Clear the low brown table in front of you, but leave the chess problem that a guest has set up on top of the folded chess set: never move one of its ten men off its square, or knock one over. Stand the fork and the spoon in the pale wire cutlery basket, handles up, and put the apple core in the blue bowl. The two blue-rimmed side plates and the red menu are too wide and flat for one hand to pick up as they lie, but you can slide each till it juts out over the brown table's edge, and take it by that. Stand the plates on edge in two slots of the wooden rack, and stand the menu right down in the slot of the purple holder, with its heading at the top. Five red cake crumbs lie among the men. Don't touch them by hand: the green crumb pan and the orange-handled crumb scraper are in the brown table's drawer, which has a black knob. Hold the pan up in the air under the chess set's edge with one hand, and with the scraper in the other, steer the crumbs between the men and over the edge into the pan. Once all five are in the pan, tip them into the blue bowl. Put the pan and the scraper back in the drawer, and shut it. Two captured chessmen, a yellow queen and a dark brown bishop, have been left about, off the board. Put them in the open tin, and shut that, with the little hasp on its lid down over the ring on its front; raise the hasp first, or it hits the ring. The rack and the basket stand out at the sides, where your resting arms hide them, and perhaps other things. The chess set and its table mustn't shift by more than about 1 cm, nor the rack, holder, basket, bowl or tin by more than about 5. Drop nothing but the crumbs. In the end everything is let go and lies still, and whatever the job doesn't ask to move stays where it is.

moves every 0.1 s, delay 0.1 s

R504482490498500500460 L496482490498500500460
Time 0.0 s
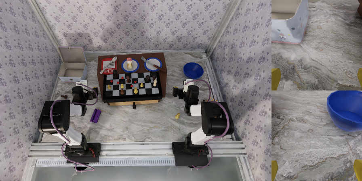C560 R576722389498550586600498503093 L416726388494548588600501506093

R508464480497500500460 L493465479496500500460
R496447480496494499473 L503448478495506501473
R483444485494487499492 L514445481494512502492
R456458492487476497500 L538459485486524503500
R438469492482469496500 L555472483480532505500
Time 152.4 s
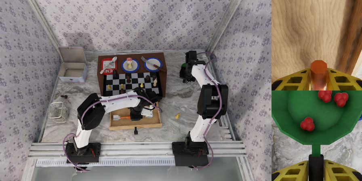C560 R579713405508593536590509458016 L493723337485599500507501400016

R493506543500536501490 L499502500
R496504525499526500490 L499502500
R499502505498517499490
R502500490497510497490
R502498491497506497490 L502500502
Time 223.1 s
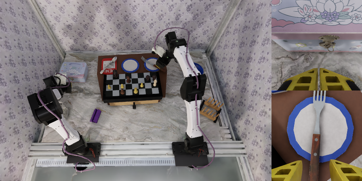C560 R535701422466591523552498585032 L382727398501564577600501498000

L502500496
L502503496
L501504497
L501503498
L500502499
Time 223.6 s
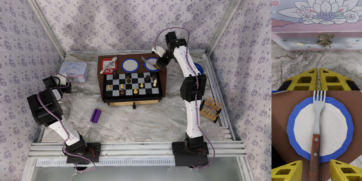C560 R535701422466591523552498585032 L383726397502564577600501497000

hold
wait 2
L503480500500500499500
L505460500499501499500
L522453512501507499527
L536451526504514500527
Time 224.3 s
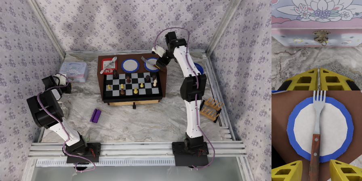C560 R535701422466591523552498585032 L384722395503565576600500497004

L556466533504520500518
L570480532502524498500
L574484529502525498500
L573484528503525498500
L573488525503525498500
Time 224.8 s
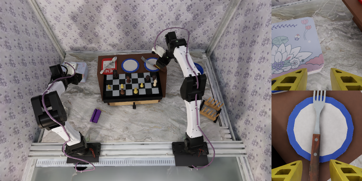C560 R535701422466591523552498585032 L405709406523561576596501471026

L575492521502525498500
L576492516502525498500
L576490514502524498500
L552493511502517499500
L528498508500510499500
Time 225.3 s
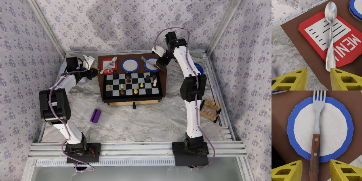C560 R535701422466591523552498585032 L434703412547557567582501442026

L509503506499504499500
L502504507
L501503508
L501503509
L501503507
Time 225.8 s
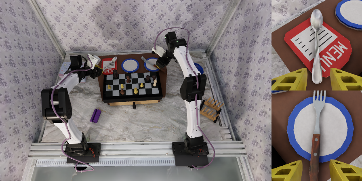C560 R535701422466591523552498585032 L439703412551557564578500438026

L501501504
hold
L500498501
hold
hold
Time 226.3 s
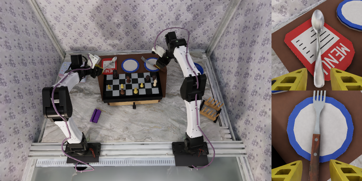C560 R535701422466591523552498585032 L439703414552557564578500437026

hold
R496511504497503499500 L502510504500499500500
R491522508495506499500 L504519508501498500500
R487528511494507498500 L506524509
R487529510493507498500 L505524510502497501500
R485520506496504499500 L505520507502497501500
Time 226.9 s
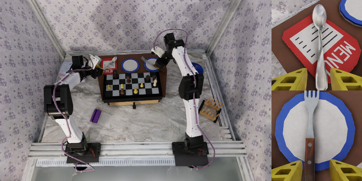C560 R535708426468592521556501583032 L439708415552557564578499437026

R485512501498502499500 L505518505501497501500
R489509497 L503513502501497501500
R491509498 L501510501501497501500
R493509498 L501508500
R494509499 L501508499
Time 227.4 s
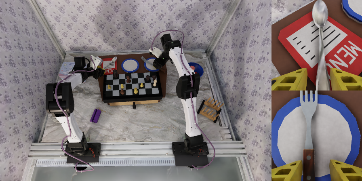C560 R532710427469593521559501581032 L440711417552556564578500437026

R494508499 L501509499
R494508499 L501509498
R494507499 L501507499
R495506499 L500503501
R497501500
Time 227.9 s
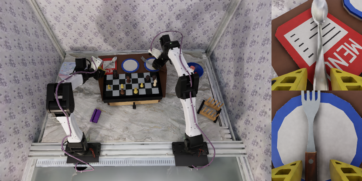C560 R531712427470593519559502581032 L441713417550557565579501438026

R500498501
R501497501
R501497501 L500502499
R501497501
R501498500
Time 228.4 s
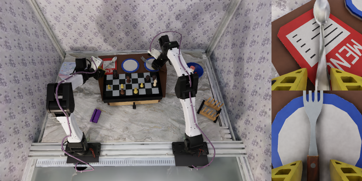C560 R530713427470593519558502581032 L441713417550556566580501439026

R501497500
R501498500
R501497500
R501497500
R501497500
R501498500
R501498500
R501498500
R500498500
R500498500
R500498500
R500498500500500501468 L500501499499500499474
R500498500500500501468 L501500499499500499474
R500498500500500500487 L500501499499500500485
R499498499500500500486 L500501499500500500485
R499498499500500501486 L500501499500500500485
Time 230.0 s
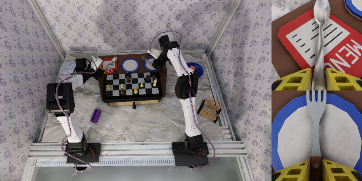C560 R530713427470593519558502581014 L441713417550556566579501439016

R500489499 L498493498499500500490
R501481498 L497486497
R505463493503500502490 L493470491
R511455488504501503490 L490454486
R505452473499509506490 L476448482499499507490
R498437465499516511490 L460443484502498513490
R486428456496525517490 L440449485503498523490
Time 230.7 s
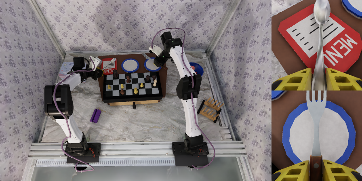C560 R532702424469592523562501579014 L438709413548561563580499440016

R477428450494530522490 L427461482502497531490
R470437445490533525490 L422471472498499536490
R466447441487533526490 L422476464494501538490
R469455440485533527490 L425472456491503538490
R473460439484534528490 L427468450489505538490
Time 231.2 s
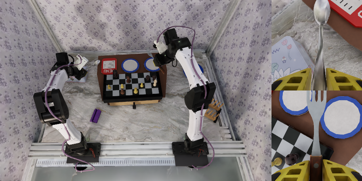C560 R528678403460588527584523549014 L411702406523576561578523442016

R477466437482534528490 L432465442487507536490
R478469437481533527490 L436465436484509535490
R480476438480532527490 L442464430481511532490
R482483439478531526490 L447464426478512530490
R486493440476531525490 L454462420475513527490
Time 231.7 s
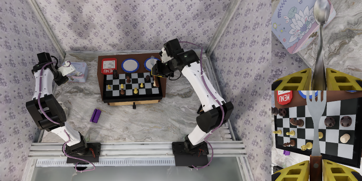C560 R523669375449582526585552503014 L385696388495590544562538431016

R487497442474530524490 L459461416473514525490
R490503446473529522490 L467459411471515522490
R491507449472529521490 L472459408469516519490
R493514452471527518490 L478457407468516516490
R494518454471526517490 L483456407468516514490
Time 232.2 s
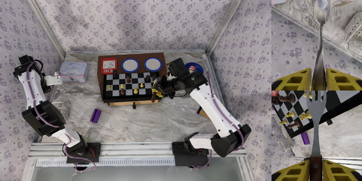C560 R523674351441578521565561455014 L369687362476596517542526413016

R494510471480518513490 L492464430476512510490
R492501487488511509490 L500472452484508506490
R491493499496505507490 L505479469489506504490
R491494501499501505490 L505482476493503503490
R492495501500499504490 L504482480495502503490
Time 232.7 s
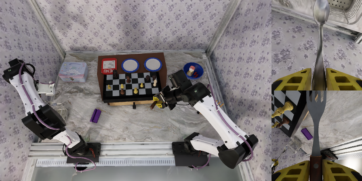C560 R524678341438576517547554431014 L365681347470595501531510405016

R492495500500499504490 L504482482497501503490
R493496500501498503490 L504484484498500503490
R495497500 L503489487
R497499500 L502495492
L500500497
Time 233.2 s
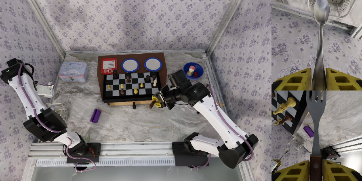C560 R522677341435574517546556431014 L366676343467594499529509405016

L500502501
L499502502
L499502502
L499502502
L499502502
L499502502
L499502502
L499502502
L499501502
L499502502
L499502502
L499501502
L499501502
L499501502
hold
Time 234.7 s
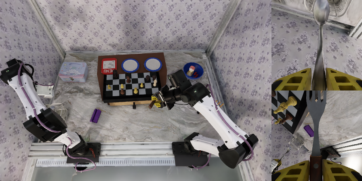C560 R521677341435574517546556431014 L366676342467594497529507405016

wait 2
L500507498500499499490
L500514495499498498490
L501524498497498497490
L503531503494499495490
L502534508494500495490
L502537511494500494490
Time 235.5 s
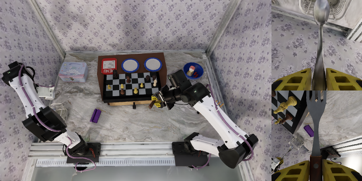C560 R521677341435574517546556431014 L365682342470595493531503405015

L503538510494500494490
L505536510494500494490
L505533509495500495490
L506532507496500496490
L507529505496500496490
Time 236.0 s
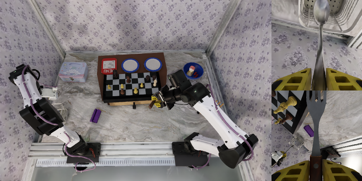C560 R521677341435574517546556431014 L364694346476596486532494405015

L508528504497501496490
L508527504497501496490
L509528503496501496490
L509521503497501497490
L509515501498501497490
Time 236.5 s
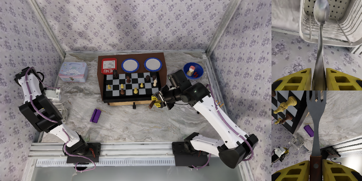C560 R521677341435574517546556431014 L364703347478596483532491406015

L508509499
L507508498
L507508498498500498490
L507508497498500498490
L507506498
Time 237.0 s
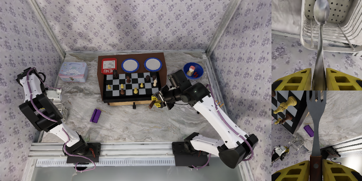C560 R521677341435574517546556431014 L365705348479596483531490406015

L505503498
L505503498
L504503498
L504503498
L504503498
L504503498499500498525
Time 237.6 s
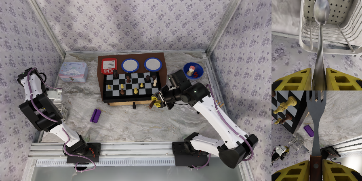C560 R521677341435574517546556431014 L365705348478596483531490406015

L504503498499500498525
L504502498499500498520
hold
L499497500
L499497500
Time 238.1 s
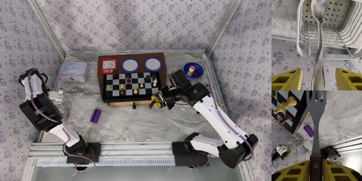C560 R521677341435574517546556431014 L367707348480596482531489406039

L502484501
L506471503
L508453507502500502500
L510442507505500505500
L524452519509501509500
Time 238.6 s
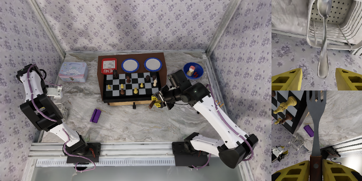C560 R521677341435574517546556431014 L367698351478596485531493405039

L538463530512503512500
L553472540517505514500
L556474544522505515500
L556476542527503514500
L557479541530502512500
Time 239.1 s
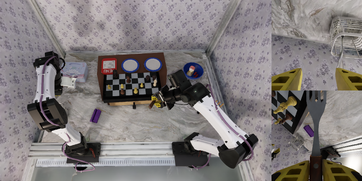C560 R521677341435574517546556431014 L389689366468595503518510402039

L560478538532501508500
L562476536534501505500
L565473529535500501500
L567471525536500497500
L569469517536500492500
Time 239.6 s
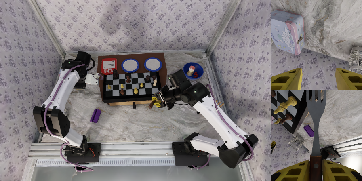C560 R521677341435574517546556431014 L419686376466588533504537407039

L570468512536501488500
L571467504535501484500
L572465499534501481500
L571463492532501477500
L570462487531501473500
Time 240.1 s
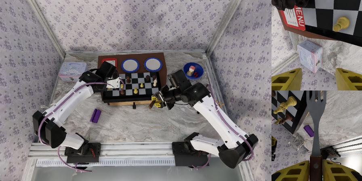C560 R521677341435574517546556431014 L451682373483577561500562422039

L567461479528501469500
L565460474525501466500
L562458468522502463500
L559458463519502461500
L554457456515503459500
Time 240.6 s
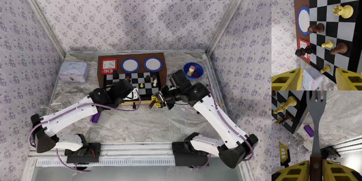C560 R521677341435574517546556431014 L480677358514564576510575435039

L550456451511503457500
L544455446507503454500
L539455443503504453500
L531456439498505453500
L526456437495506454500
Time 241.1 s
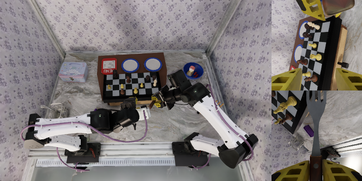C560 R521677341435574517546556431014 L500672331549549573526571435039

L516460461495501463500
L507465487497496472500
L501469507498492479500
L498473510500492483500
L498475509500494485500
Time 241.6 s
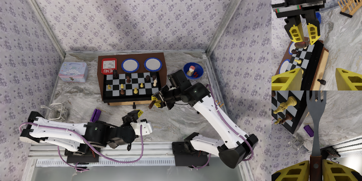C560 R521677341435574517546556431014 L506668316565539565536560428039

L497476508501494486500
L498478507500495488500
L500483505500497491500
L502490503500498494500
L502494501500500497500
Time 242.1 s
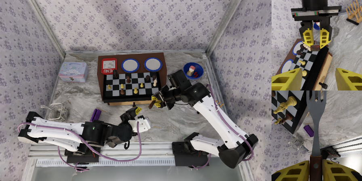C560 R521677341435574517546556431014 L505663318565532569546556431039

L501497499
hold
hold
hold
L507503507
L513505515
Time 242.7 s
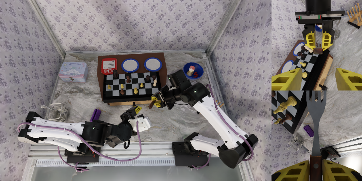C560 R521677341435574517546556431014 L505662318565530569548554431039

L520508520
L526513517501503502500
L529517515501505503500
L528517515500505503500
L521514509500505502500
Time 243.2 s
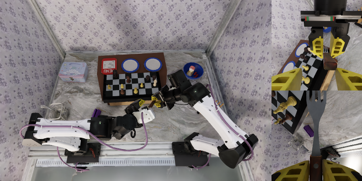C560 R522677341436575518546556431014 L510663327563529572551554433039

R497498496498498503490 L517510504500504501500
R493496492497496505490 L515507500500504500500
R492495491496496506490 L514506500500504500500
R492495491496496506490 L514506500500503499500
R491495491496496506490 L514506500500503499500
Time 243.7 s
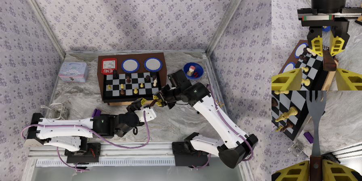C560 R524678343439577522546556431014 L511665329563530571549555433039

R491495491496496506490 L513506500500503499461
R494496493497497504490 L507506500500502501461
R497498494498498502490 L500502501501500501483
R497498494497498503490 L499501502501499501485
R497498494497498503490 L499501502501499501485
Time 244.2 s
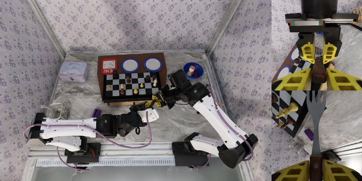C560 R522678343437575520546557431014 L515666329566530569548554431016

R497498494497498503490 L499501502501499501485
R497498494498498503490
R497498494498498503490
R497498494498498502490
R497498495498498502490
R497498495498498502490
R497498494498498503490
R497498494498498502490
R497498495498498502490
R497498495498498502531
R497498494498498502531
R498499496498499502524
R502500503 L499501498
R504501507503503498500 L499501498
R505501507503503497500 L499501498
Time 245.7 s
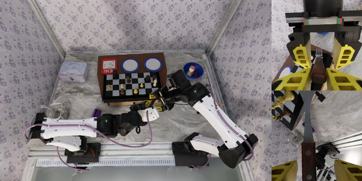C560 R520677339433573513546555431044 L515666330565530570548555432016

R517489504503503497500 L499501498
R529476500502503497500 L499501498
R531468512507500494500
R526464523512496492500
R510481545517489485540
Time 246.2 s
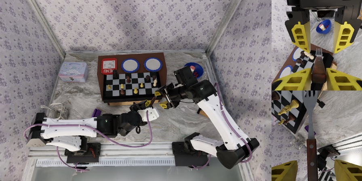C560 R527670342435574518545557431044 L514666330565529570549555432016

R501497565520486479540
R497511581523485474523 L489497491
R498515589526485472500 L478493482499500501490
R500513591528484472500 L461484498498494499490
R500509596530483473500 L446475521497487496490
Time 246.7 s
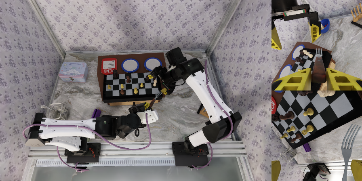C560 R525672366450584521569553450086 L512666326565530569547556431016

R500515597529483471500 L434473541496481495490
R501522596527483470500 L430475548496478495490
R502529593525483468500 L427478543495478496490
R502531591524482468500 L426478538495478496490
R503535588523482467500 L423480531495478496490
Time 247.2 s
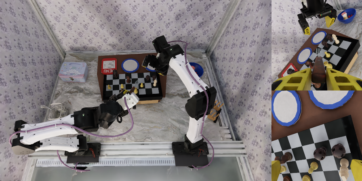C560 R522683398472590533591536480086 L487658341547530583566550444016

R504538586522482466500 L422482525494478496490
R504544582520482465500 L420489517493478497490
R504548578518483465500 L420494512492477498490
R504531556514488474500 L419501503490476499490
R505512535511493483500 L419506497488475500490
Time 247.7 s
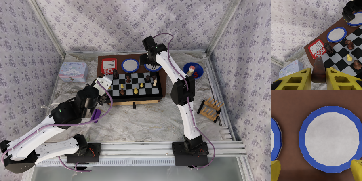C560 R521704425495590544600502506086 L455654353515534593584546470016

R505493520510497490500 L420511489485473500490
R503484517510499494500 L422516483483472500490
R501486516509500496500 L428521475481472500490
R501487515509500497500 L432525469479471499490
R500493511506501497500 L441526464477472498490
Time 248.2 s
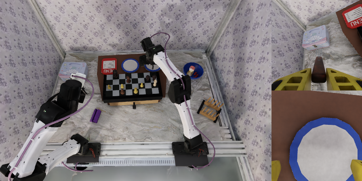C560 R522705430501588548599493511086 L423659351474550583589545500016

R501500506503501498500 L446525461477472497490
R500502503 L455525460476473496490
R500505502 L460526460474473495490
R500506500 L477518471481483495490
R500506500 L491508481489492496490
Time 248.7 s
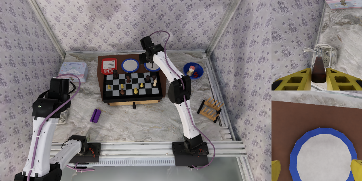C560 R522703432503585552599490510086 L401668339447569549584548524016

R500503500 L501501488496498497490
R500502500 L503497492499500497490
L503496493
L503496494
L502497495
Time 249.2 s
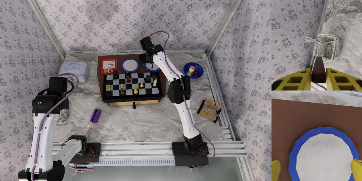C560 R522704432503585552599490510086 L399670336446573542584548525016

L501499496
L500500498
hold
hold
hold
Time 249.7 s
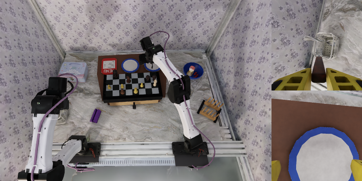C560 R522704432503585552599490510086 L400669335447574541585547524016

hold
R498512498496498499500 L498508501499499500490
R497522497492497497500 L495517502
R496526496492497498500 L494526502
R498524492493497498500 L493533503
R500515488494498498500 L495532506
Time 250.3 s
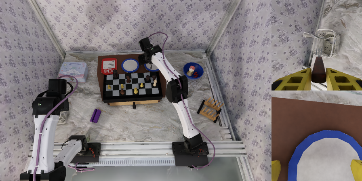C560 R521709434504586550599489511086 L399674334447576538585547525016

R499507490496498499500 L494531508
R497498493 L495529510503502501490
R498498493498498500500 L494529509
R498498493498498500500 L495527509
R497498493498498500500 L494525509
